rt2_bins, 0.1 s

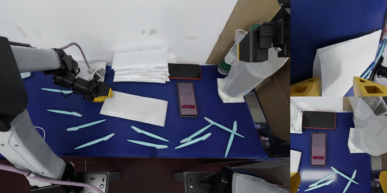R 283 -271 300, 47 1 -88, 2 -100 0, 94. L 312 157 27, -9 -77 -63, -7 -63 78, 36. Camera 52 -1 541, 45 1 -89, 0 -100 -1

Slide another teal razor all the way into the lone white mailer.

0 128 128 128 128 128 128 0 127 128 127 128 129 127 157
